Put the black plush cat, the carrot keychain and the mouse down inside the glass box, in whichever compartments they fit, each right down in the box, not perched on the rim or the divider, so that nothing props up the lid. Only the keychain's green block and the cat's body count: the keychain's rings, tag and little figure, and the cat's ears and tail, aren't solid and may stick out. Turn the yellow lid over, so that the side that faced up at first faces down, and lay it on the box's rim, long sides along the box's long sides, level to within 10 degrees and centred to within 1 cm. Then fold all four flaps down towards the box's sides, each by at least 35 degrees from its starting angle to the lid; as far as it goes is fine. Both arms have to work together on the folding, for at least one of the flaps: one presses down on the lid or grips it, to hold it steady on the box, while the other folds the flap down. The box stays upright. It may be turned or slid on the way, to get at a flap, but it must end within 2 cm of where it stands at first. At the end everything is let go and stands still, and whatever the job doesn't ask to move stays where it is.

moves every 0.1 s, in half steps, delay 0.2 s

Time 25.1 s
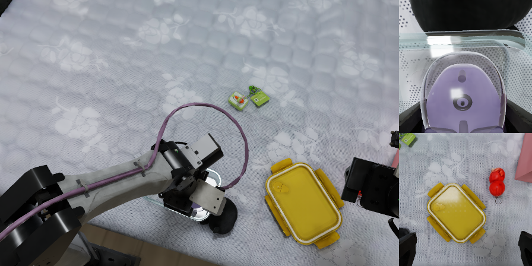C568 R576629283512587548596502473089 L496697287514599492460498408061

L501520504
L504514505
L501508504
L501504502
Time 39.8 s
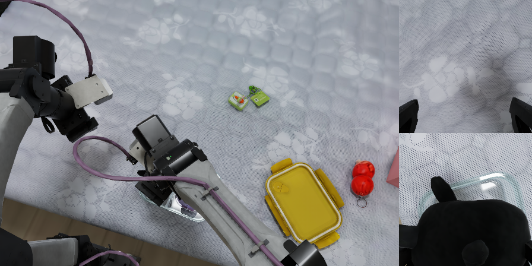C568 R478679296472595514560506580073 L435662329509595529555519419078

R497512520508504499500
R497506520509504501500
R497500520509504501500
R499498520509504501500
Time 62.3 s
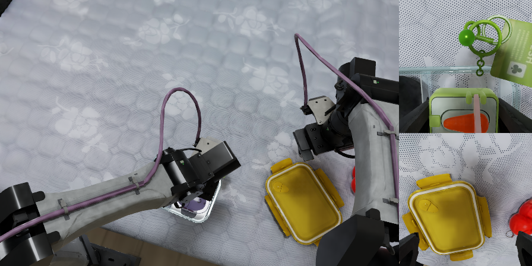C568 R570669310503600500597497524085 L502685298511595530592502460052

R496494501 L501490504
R496494501 L501490504
R496494501 L501490504
R496494501 L501490504
R499496503 L501490504
R498496501 L501490504
L503490503
L503490501
L503490501
L503490501
L506500504514500491500
L509510507529502485500
L509526507527502488500
L513534512520500490500
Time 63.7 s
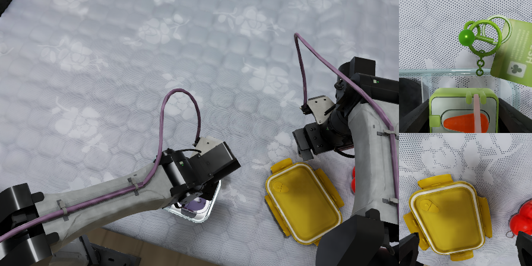C568 R569668310502600500597498524085 L502685298512594533592502461052

L521534522514498491500
L520540518508498493500
L512538510
L507536506
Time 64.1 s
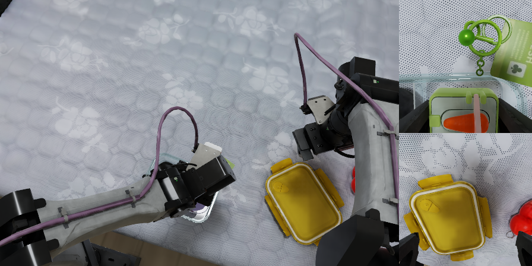C568 R569668310502600500597498524085 L503690299517589542592502460052

L501542504
L498542501
L493548494493502505500
L492550490492502507500
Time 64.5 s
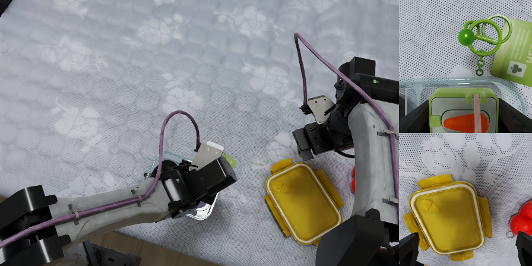C568 R569668310502600500597498524085 L504691301519587545592501461051

L497538493494502502500
L500532494
L495532491
L493532492
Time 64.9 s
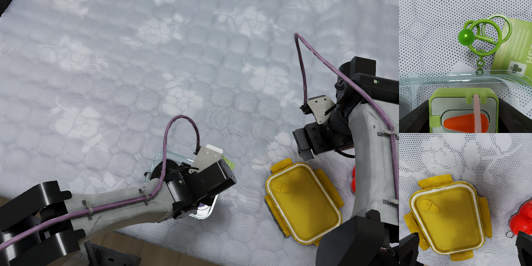C568 R569668310502600501597498524085 L504696300517588544592502461051

L495526493
L495522493
L497520493
L495520493494502502500
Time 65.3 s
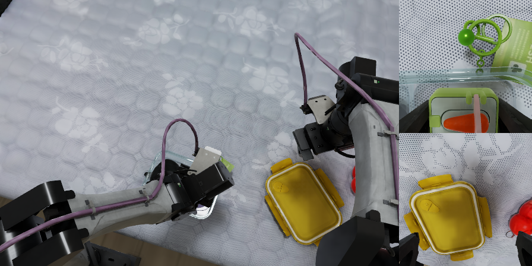C568 R569668310502600501597498524085 L503698300518588545592502461051

L495520493494502502500
L495520493494502502500
L495520493494502502500
L495520493494502502500
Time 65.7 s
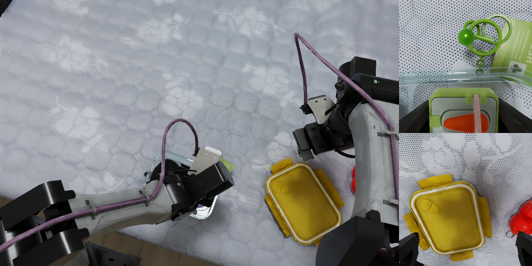C568 R569668310502600501597498524085 L503698300518588545592501461051

L495520491494502502500
L495520491495502504500
L495518493495502504500
L495518493495502504500
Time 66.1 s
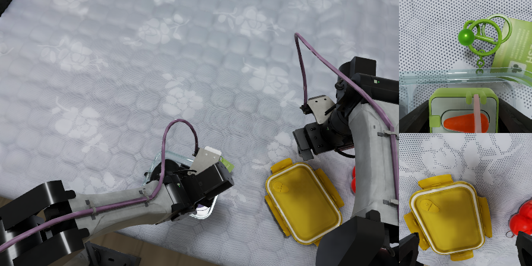C568 R569668310502600501597498524085 L503698300518588545592501461051

L495518493495502504500
L494516489494502502500
L492514486495502504500
L492512484495502504500
L490508480495502504500
L488510481489500506500
L487510483484500508500
L488510485478500510500
L494508489476502509500
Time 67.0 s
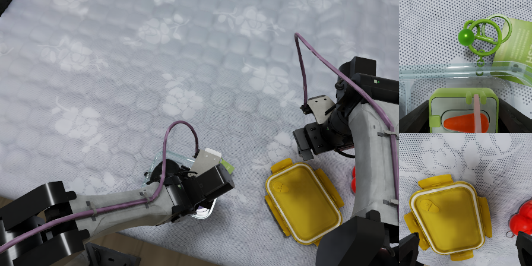C568 R569668310502600501597498524085 L503698299518588544592501461051

L499512496479502508500
L497520499484502508500
L497524499488502507500
L501520502491502505500
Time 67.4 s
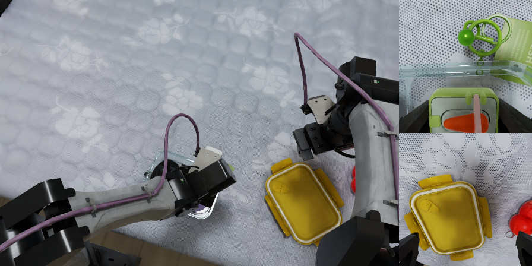C568 R569668310502600501597498524085 L503698299515591538592501461051

L501514502493502503500
L503510501494504502500
L503508501494504502500
L503508501494504502500
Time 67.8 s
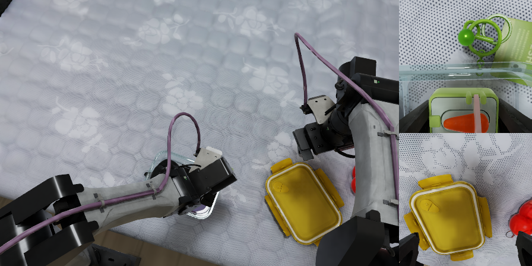C568 R569668310502600501597498524085 L503700299513592536592502461051

L503508501494502502500
L501508502494502502500
L500508500
L500508500494502502500
L500508500494502502500
L500508500494502502500
L500508500494502502500
L500508500494502502500
L500508500
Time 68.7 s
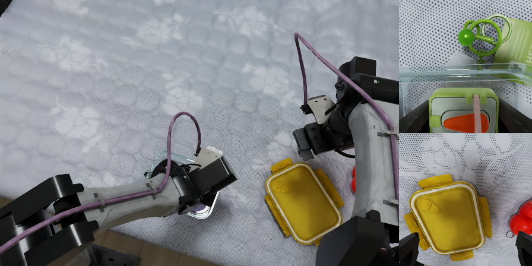C568 R569668310502600501597498524085 L503700299514592536592502461051

L499506498
L499504498
hold
hold
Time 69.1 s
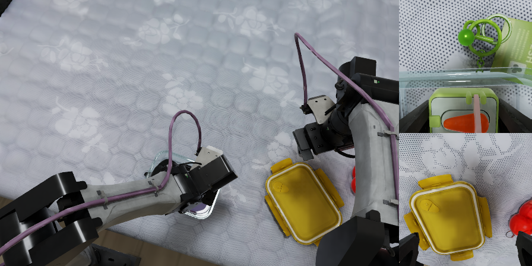C568 R569668310502600501597498524085 L503701299513593534592501461051

hold
L499500498500500500514
L499500498500500500510
L500500500500500500506
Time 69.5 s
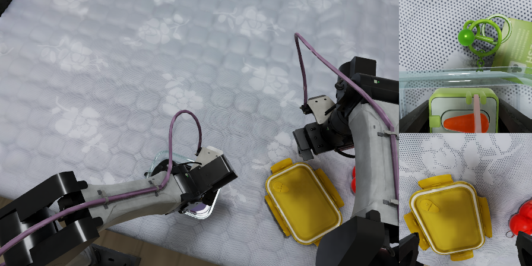C568 R569668310502600501597498524085 L503701299513593534592501460051

hold
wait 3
R480510510494496500500 L499470498
R458518520489492500500 L499440498
R440526529484488497500 L500412500
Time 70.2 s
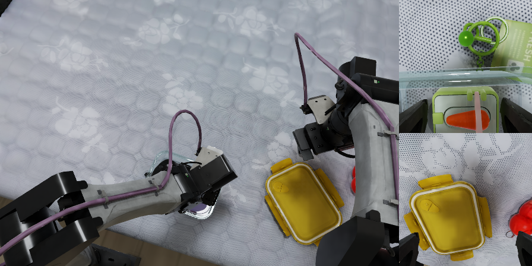C568 R569668310502600501597498524085 L503701299513593534592502460062

R452532520484490497500 L499422498
R459542511480492497500 L492422495
R467542508477492496500 L484426491
R463546516474490495500 L484412491
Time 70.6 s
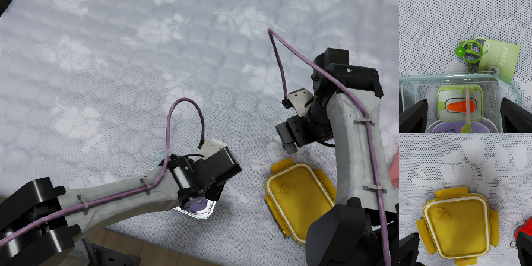C568 R560669314502600498594499533085 L505690300515593535592500460062

R469540509479492495500 L489426493
R476550498479492495500 L474426495500498500494
R488556492478492493500 L461430493499494503494
R493568494478490493500 L454416498501492502493
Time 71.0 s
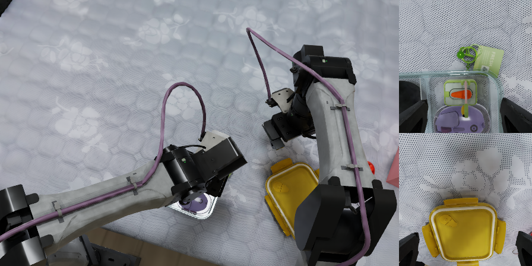C568 R555674318503600491593501538085 L506680300515593535592500460062

R498560494481492494500 L467430497502494499500
R498558494485494495500 L453438501503492501488
R502556493490496495500 L435448503503492501488
R503568490490496495500 L421440511503488501493
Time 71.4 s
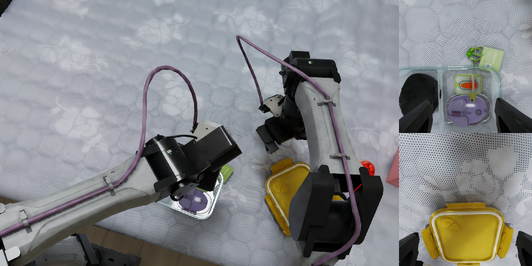C568 R553680317505599484591502541085 L502668301514593535593500463050

R503560490490496497500 L441446507504492499500
R503546497492496497500 L440452506504494499488
R502534499495496498500 L434462506504494500494
R503530497492498497500 L416460510504490500491
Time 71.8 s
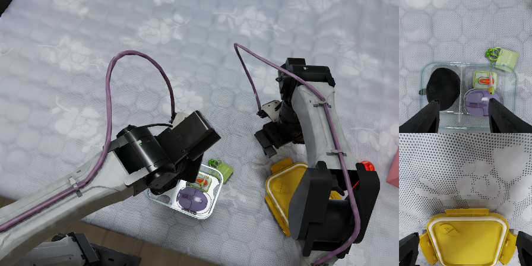C568 R553685316505598482591503542085 L492661303512592537595500469038

R502530493492498497500 L435468503504494499494
R501528491490498497500 L434474501504494499488
R501528491490498497500 L430480503503494501488
R501528491490498497500 L416478508503490501488
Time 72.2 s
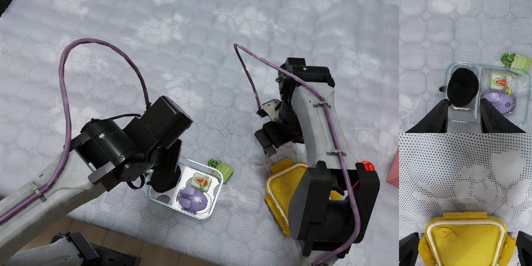C568 R553686317506598484591502542085 L482655306510591540597500475025

R501528491490498497500 L436486501503494501494
R501528491490498497500 L437490498502496499492
R501528491490498497500 L432492502502496499493
R501528491490498497500 L417488508502492499495
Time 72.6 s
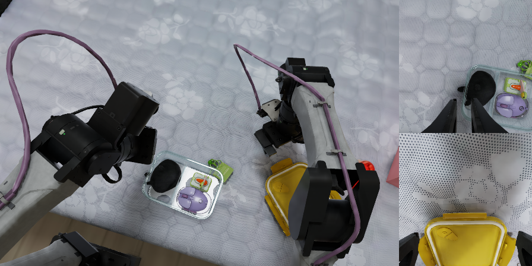C568 R553686317506598484591502542085 L470651309508590543598500482010

R501524491492498497500 L441490501
R499516492495498498500 L444492500502500499500
R500506496 L439490504502500499500
L424484509504496499500
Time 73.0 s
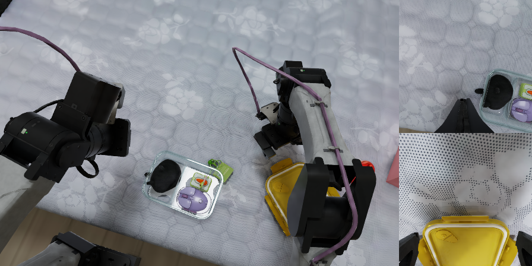C568 R553689316507598480590502543085 L458648312506589544599499489000

L448486503
L453480505506502498500
L448472509507502497500
L433466515509498496500
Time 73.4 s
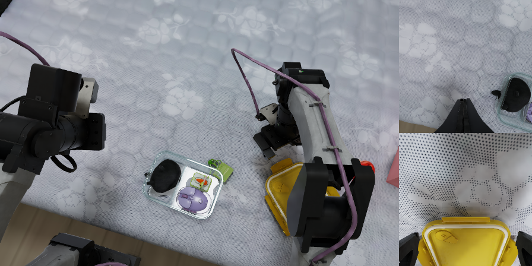C568 R553689316507598480590502543085 L447648314502590544600500495000

L451472512507502497500
L467476510506506498500
L476482509503508497500
L473480508505506496500
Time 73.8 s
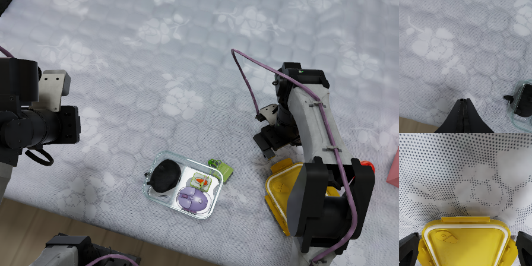C568 R554689316507598480590502543085 L436644316501589546600499500000

L477482507505504496500
L485484506506506498500
L491486505504506499500
L491486505504504499500
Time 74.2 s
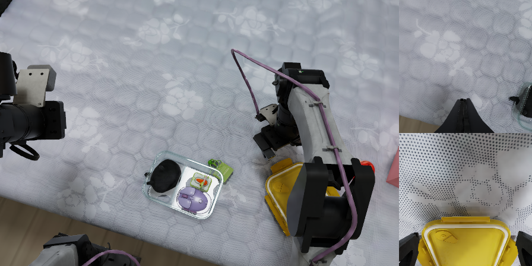C568 R554689316507598480590502543085 L430642317501588547600498500000

L491486505
L489486506
L491488505
L496488506
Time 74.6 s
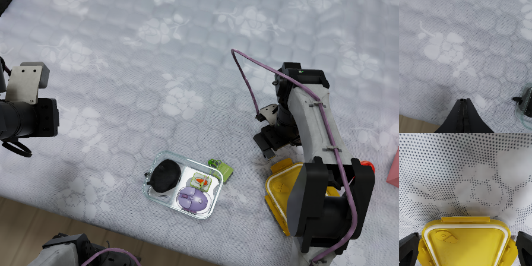C568 R554689316507598480590502543085 L427641318501588547600498500000

L501490504
L505492502
L505494502
L505494502
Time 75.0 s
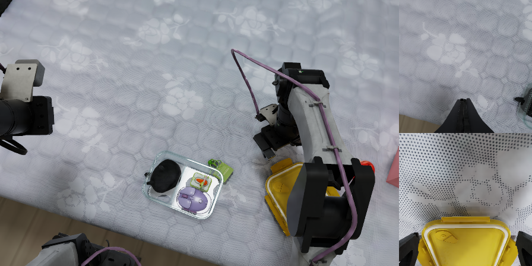C568 R554689316507598480590502543085 L426640318502588547600499500000

L505494502
L505494502
L505494502
L504494500
L503494501
L501494502
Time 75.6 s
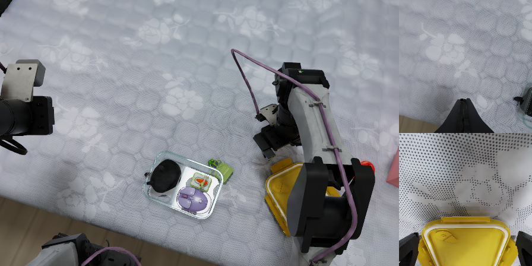C568 R554689316507598480590502543085 L426640318503588547600498499000

L500494500
L500494500
L500494500
L500494500
L500494500
L500494500
L500494500
L500494500
L500496500
hold
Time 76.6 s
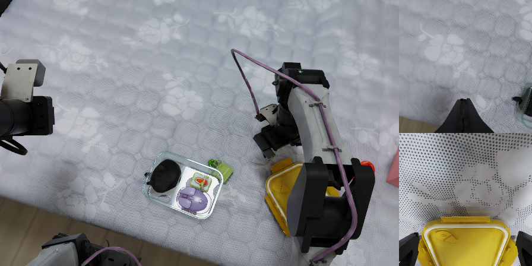C568 R554689316507598480590502543085 L426639318503588547600497498000

hold
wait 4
R504514494
R508528488
R511536485
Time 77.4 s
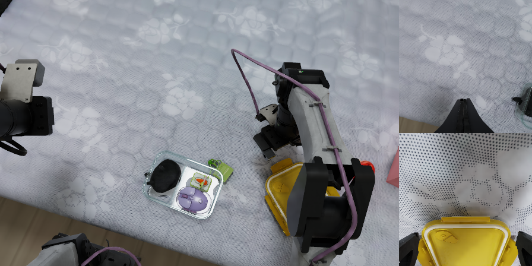C568 R554689316507598480590502543085 L426639318503588548600497498000

R512530493506498500500
R514512508511498500500
R513504512513500500500
R513502512513500500500
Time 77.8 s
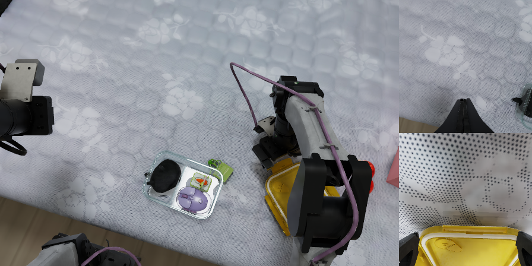C568 R554698310507596474590505544085 L426639319503587548600498498000

R510500509510500498500
R509502507510500498500
R510500509510500498500
R510502505508500499500
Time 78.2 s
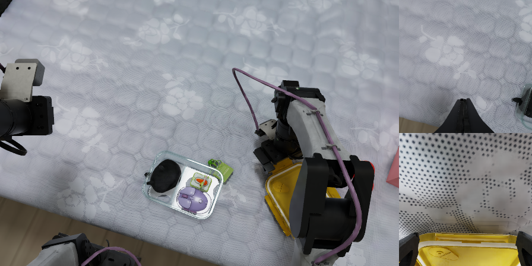C568 R555700310507597475590505544085 L426639319503587548600498498000

R509498507510500498500
R505498509510500498500
R499496509510500498500
R497498510508500499500
